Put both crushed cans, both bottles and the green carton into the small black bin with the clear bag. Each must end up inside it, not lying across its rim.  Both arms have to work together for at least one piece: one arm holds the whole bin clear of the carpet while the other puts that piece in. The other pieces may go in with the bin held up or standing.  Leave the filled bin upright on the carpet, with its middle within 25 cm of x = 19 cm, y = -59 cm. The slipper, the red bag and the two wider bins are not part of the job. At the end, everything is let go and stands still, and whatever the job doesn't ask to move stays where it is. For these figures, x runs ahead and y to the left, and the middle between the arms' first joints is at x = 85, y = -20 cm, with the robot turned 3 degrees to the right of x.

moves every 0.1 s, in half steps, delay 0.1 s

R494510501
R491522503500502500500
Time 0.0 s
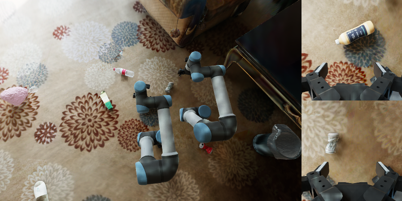C573 R575787392500600498598500479085 L485784339501600502598499479085

R474554507500508500500
R461584508500512500500
R443624511500518500500
R429654514500520500500
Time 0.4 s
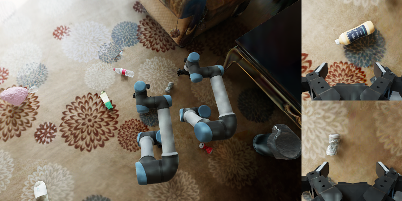C573 R572791393500600499597500476085 L485784339501600502598499479085

R419678515500524500500
R412692515500526500500
R413694513500526500500
R414692509500526500500
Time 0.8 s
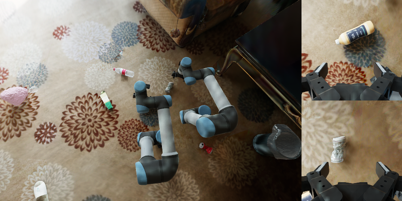C573 R563810396500600500594500467085 L485784339501600502598499479085

R425672506500524500500
R434652503498522499500
R451618499498516499500
R463590498498512499500
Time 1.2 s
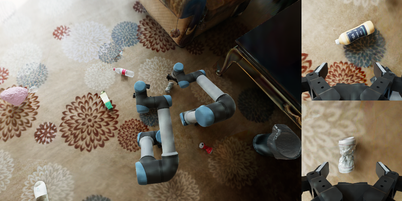C573 R553831398500600501591501458085 L485784339501600502598499479085

R477560495498508499500
R487538494
R494522494
R497514493
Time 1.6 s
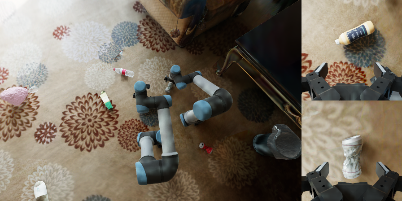C573 R550839398500600501589501454085 L485784339501600502598499479085

R500510493
R502508494
R502504494
R502502497
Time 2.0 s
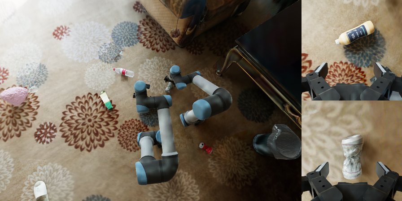C573 R550840398500600500589500454085 L485784339501600502598499479085

hold
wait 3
R499508502
R496520502
R496546502
